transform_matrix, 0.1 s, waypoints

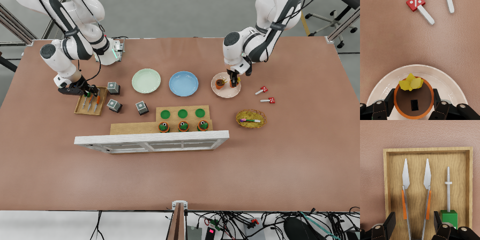R 340 -561 66, 8 -1 -100, -9 -100 0, 62. L 256 363 71, 3 33 -94, 99 -11 -1, 61. Camera 823 26 935, -33 -2 -94, 0 100 -2
right matrix: 0.993 -0.088 0.078 0.340 -0.088 -0.996 -0.007 -0.561 0.079 0.000 -0.997 0.066; gripper: 0.062
left matrix: 0.108 0.994 0.027 0.256 0.938 -0.111 0.330 0.363 0.331 -0.011 -0.944 0.071; gripper: 0.061

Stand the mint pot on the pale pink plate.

right matrix: 0.994 -0.073 0.079 0.341 -0.073 -0.997 -0.004 -0.562 0.079 -0.001 -0.997 0.066
left matrix: 0.108 0.993 0.035 0.250 0.945 -0.114 0.308 0.359 0.310 0.000 -0.951 0.056; gripper: 0.047
